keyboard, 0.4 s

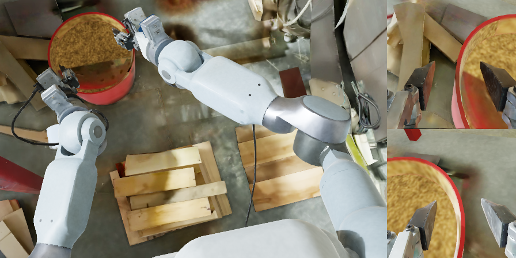R -192 1251 553, -55 61 58, 78 13 61, 52. L -370 1250 416, -42 61 67, 78 -13 61, 51. Camera 1440, 0 98 21, 100 0 0

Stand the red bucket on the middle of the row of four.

R> a1 f11 s1 x1 L> d1 f9
